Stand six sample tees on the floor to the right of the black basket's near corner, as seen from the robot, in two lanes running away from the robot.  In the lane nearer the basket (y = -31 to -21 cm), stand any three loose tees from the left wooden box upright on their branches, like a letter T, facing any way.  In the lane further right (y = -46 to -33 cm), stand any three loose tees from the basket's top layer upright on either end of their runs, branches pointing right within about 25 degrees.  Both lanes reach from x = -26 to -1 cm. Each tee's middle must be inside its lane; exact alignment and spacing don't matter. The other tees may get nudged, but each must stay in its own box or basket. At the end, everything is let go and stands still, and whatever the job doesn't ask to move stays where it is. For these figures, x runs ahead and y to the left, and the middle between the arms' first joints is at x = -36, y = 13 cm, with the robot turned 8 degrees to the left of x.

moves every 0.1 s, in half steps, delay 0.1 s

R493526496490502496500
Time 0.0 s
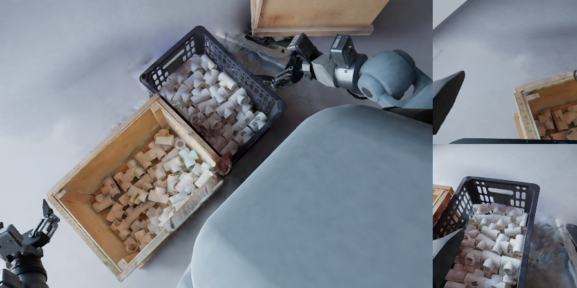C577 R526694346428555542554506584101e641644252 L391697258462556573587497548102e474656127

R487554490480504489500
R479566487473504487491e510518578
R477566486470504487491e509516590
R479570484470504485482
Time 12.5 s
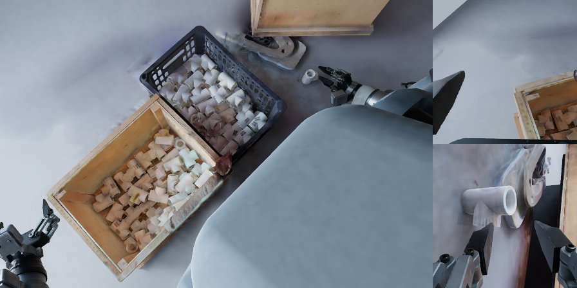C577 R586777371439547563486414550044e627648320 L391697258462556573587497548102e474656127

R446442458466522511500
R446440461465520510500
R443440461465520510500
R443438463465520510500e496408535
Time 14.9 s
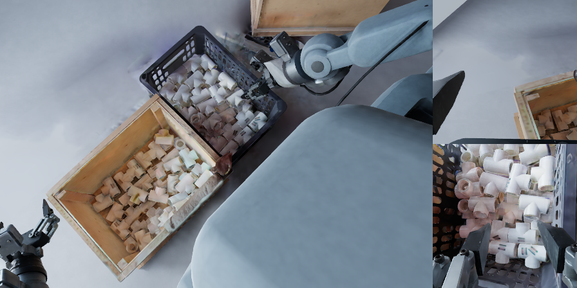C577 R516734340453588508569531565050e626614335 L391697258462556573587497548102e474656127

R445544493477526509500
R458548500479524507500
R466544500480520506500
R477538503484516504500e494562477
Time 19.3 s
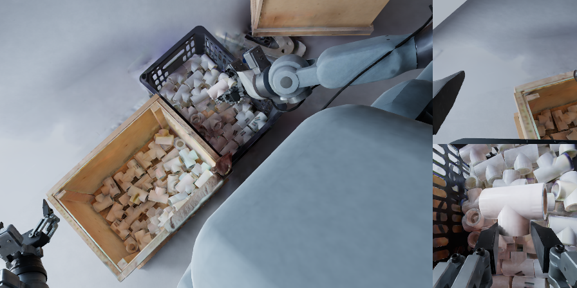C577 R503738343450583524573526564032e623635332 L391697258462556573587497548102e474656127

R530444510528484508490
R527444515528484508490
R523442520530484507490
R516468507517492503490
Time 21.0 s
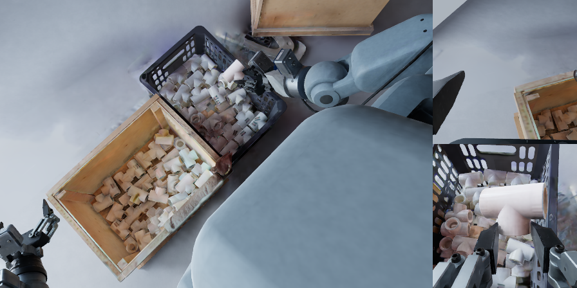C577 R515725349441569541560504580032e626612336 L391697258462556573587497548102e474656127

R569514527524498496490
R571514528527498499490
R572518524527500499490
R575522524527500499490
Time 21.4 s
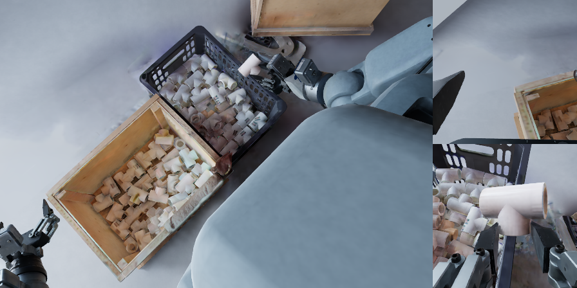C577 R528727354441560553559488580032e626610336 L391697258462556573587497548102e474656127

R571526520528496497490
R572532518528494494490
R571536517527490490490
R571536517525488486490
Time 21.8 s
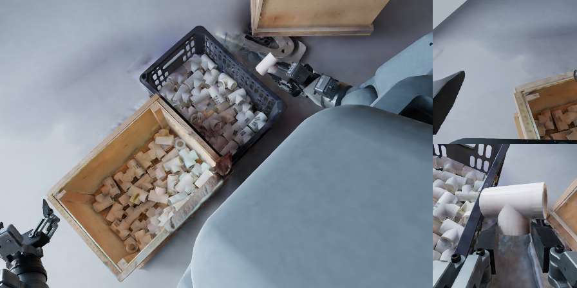C577 R541732356438550561554470579032e627614334 L391697258462556573587497548102e474656127

R569538518525488483490
R565540517525486483490
R564544515525486483490
R568544517525486480490
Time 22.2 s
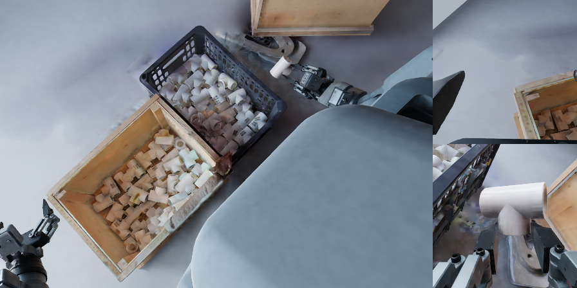C577 R553740358437545563541451577032e629620331 L391697258462556573587497548102e474656127

R565546514523488480490
R564546515523488480490e517534472
R559546514523488480490e517538469
R564544518523490480490
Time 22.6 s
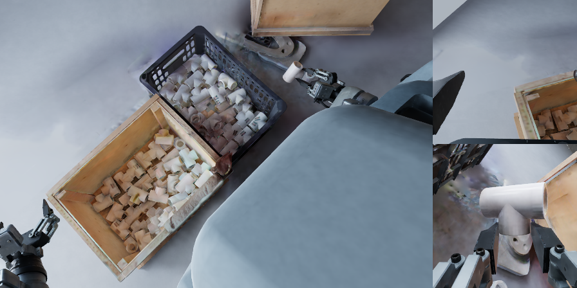C577 R564750359437544564526435571032e631628327 L391697258462556573587497548102e474656127

R559544520523490483490
R558546515521490482490
R558548515521490482490
R555546518523490483490
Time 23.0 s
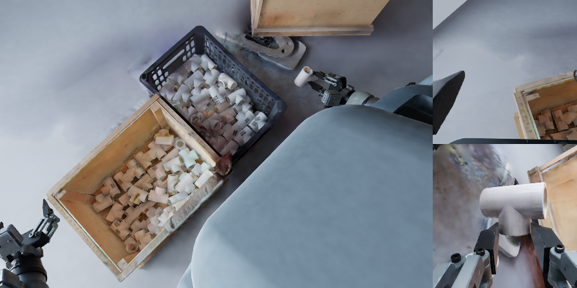C577 R575760361436542565512422562032e632636321 L391697258462556573587497548102e474656127

R558548518521490482490
R557548517521490482490
R557546520523490483490
R554548517523490483490
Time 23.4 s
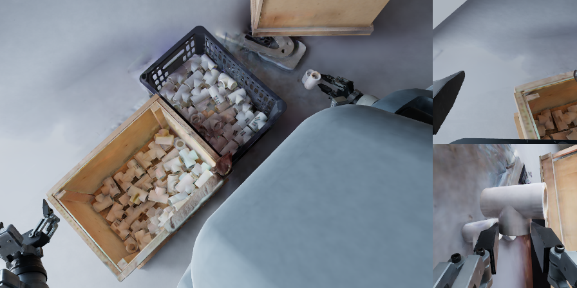C577 R585771362436539566499414550032e631647315 L391697258462556573587497548102e474656127

R548548517523492483490
R537544517520492486490
R525534514514494489490
R518526516507498493490e484538473
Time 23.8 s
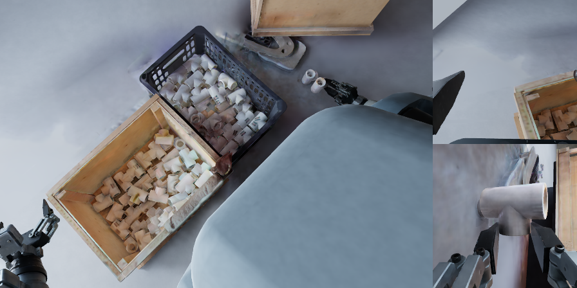C577 R592780363435537567488409539032e627659308 L391697258462556573587497548102e474656127

R510524513e484532476
R507520510
R506516508
R501510510
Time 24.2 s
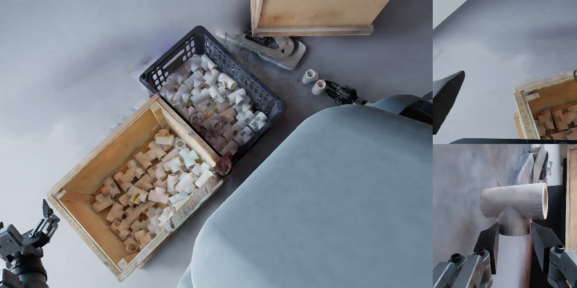C577 R594785363436538567487409538032e625664304 L391697258462556573587497548102e474656127

R501510507
R500510506
R500510506
R501510507
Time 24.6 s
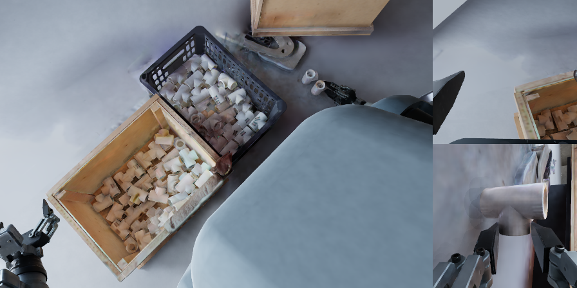C577 R594787363436538567487409538032e622668303 L391697258462556573587497548102e474656127

R501508507
R501502507
R500498506
R500498506
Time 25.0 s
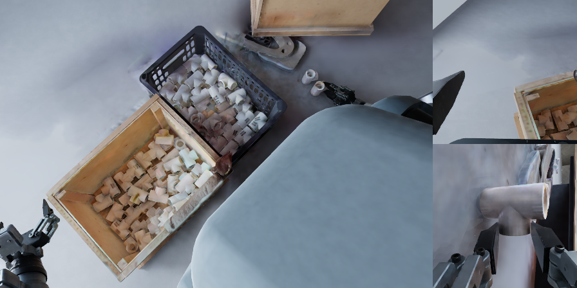C577 R594788364436538567486409538032e621669302 L391697258462556573587497548102e474656127

R500498506
R500498506
R499498504
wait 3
R500502503
hold
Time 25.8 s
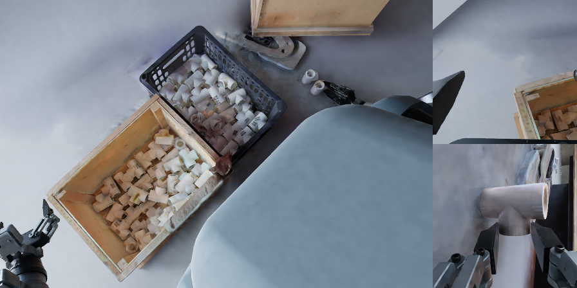C577 R594788365436537567487408538032e621670302 L391697258462556573587497548102e474656127

R499504499500500500514
R499504496500500500514
R500502497500500500512
hold
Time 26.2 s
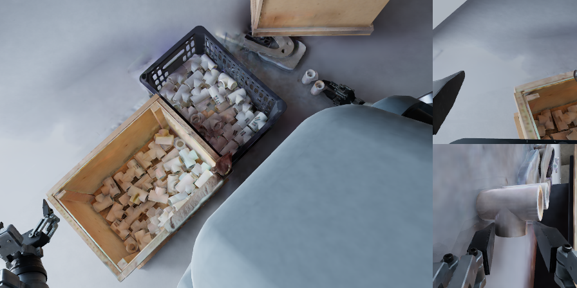C577 R594789364436537567487408538044e621669302 L391697258462556573587497548102e474656127

R516490482
R532480465
R530476462486508497500
R514474472473514496500
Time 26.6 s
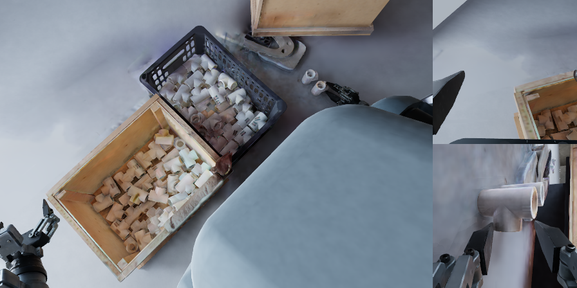C577 R599786360438541568486410541044e625662304 L391697258462556573587497548102e474656127

R479456479465514499500
R459454476462514499500e544372561
R446446478462514499500e524374566
R441444478460514497500
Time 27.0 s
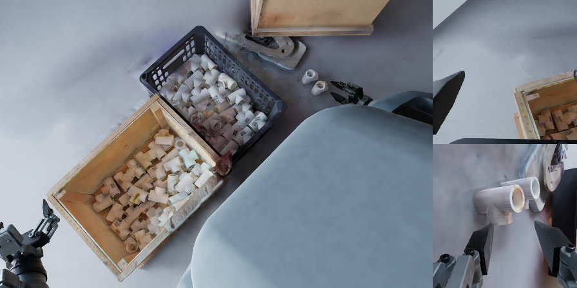C577 R596777358448559562488423563044e633639316 L391697258462556573587497548102e474656127

R436440479462510496500
R432438480462510496500
R432440480462512496500
R429438480462510496500
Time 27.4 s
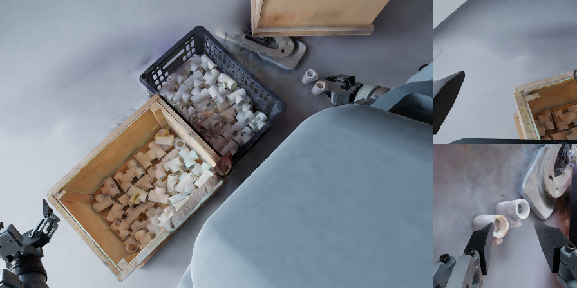C577 R585764356457576548493444582044e628616331 L391697258462556573587497548102e474656127

R429438478462510496500
R431436482463512494500
R426436483463512494505
R425438482466512494505
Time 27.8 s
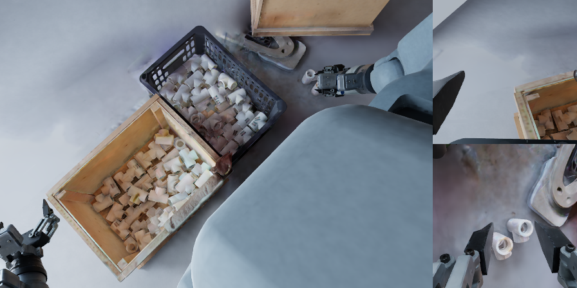C577 R573751353466589529499469595045e617596341 L391697258462556573587497548102e474656127

R426440480466512494500
R426442478466514494500e452434511
R431446482469516494500e462448507
R432452478470514493500
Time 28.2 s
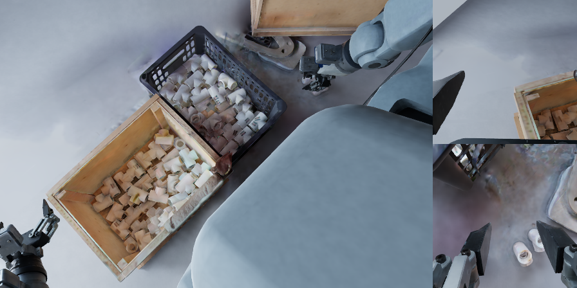C577 R560740349473596510510493599049e609583344 L391697258462556573587497548102e474656127

R435460475472516492500
R431460479473516493500
R431468476473518493500
R431474476475522492500
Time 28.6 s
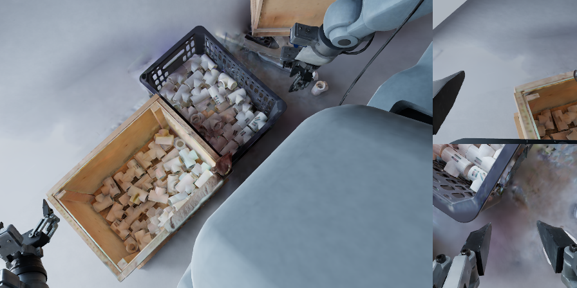C577 R548732344480598492523512596049e606581345 L391697258462556573587497548102e474656127

R429484475476524493500
R429490475477524492500e458522531
R431502476479526490500e421506545
R433510479480524489500
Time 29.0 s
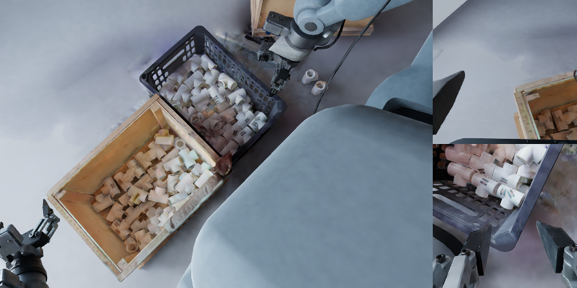C577 R533729339484596478543527586049e600586349 L391697258462556573587497548102e474656127

R439522479479526490500
R438526483479526490500e386508538
R441534489480524489500e373510534
R442540493482522490500
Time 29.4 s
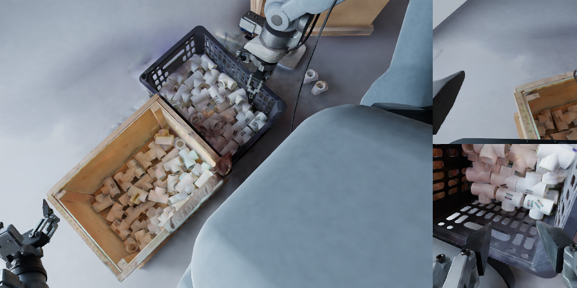C577 R520734335485593466560536571049e581589357 L391697258462556573587497548102e474656127

R446546494480522492500
R446548497480522492500e398544514
R449548503482518493500e398544509
R462546507486514494500
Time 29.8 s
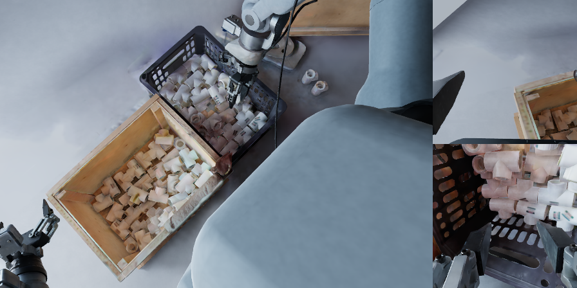C577 R508742334484588455572542555049e562596360 L391697258462556573587497548102e474656127

R476538507487512496500
R476530504490510499500e446532497
R476526504492508500500e443526494
R486524506494504497500
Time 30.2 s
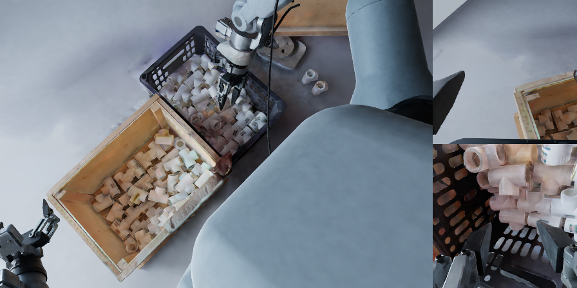C577 R502748335481584449576545546049e552603361 L391697258462556573587497548102e474656127

R492520506494504497500
R490514501496504499500
R489510500496504499500e469512494
R490510499496504499500e465510493
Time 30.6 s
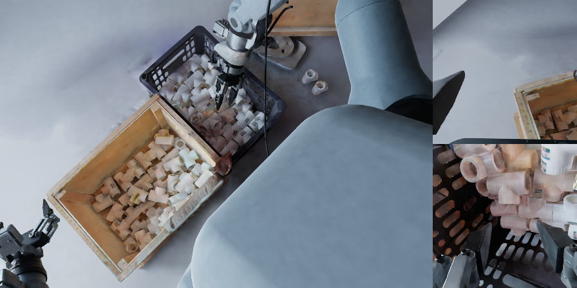C577 R501751335481582446578546542049e546607360 L391697258462556573587497548102e474656127

R494512503496502499500
R497514503
R496512501497502500500
R493504499e482506496
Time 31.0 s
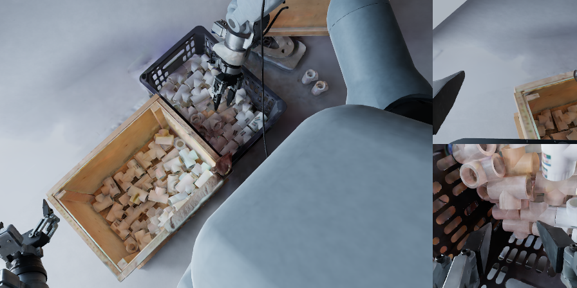C577 R500753336481581445579546540049e542609359 L391697258462556573587497548102e474656127

R497502500e482502496
hold
hold
hold
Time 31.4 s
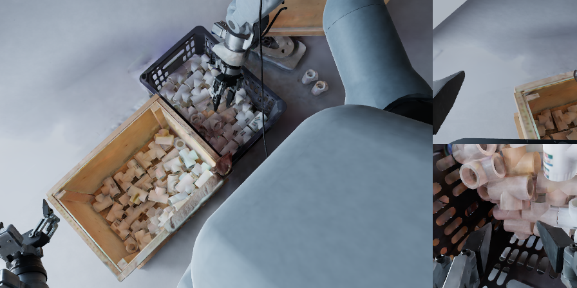C577 R500754335481581444579546539049e540611358 L391697258462556573587497548102e474656127

hold
R493520484501498499500
R486542469503496497500
R489548458501496496495
R493544462503498497495
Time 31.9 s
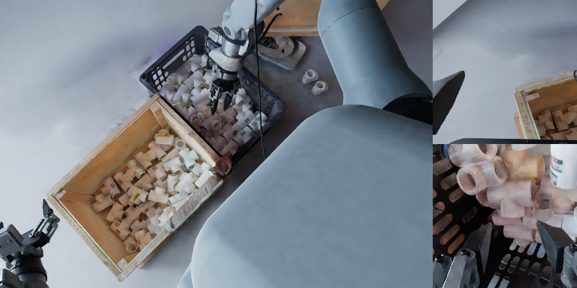C577 R497759331483582445579545541048e537614357 L391697258462556573587497548102e474656127

R497536472503498497495
R497530472
R496528476
R497530477
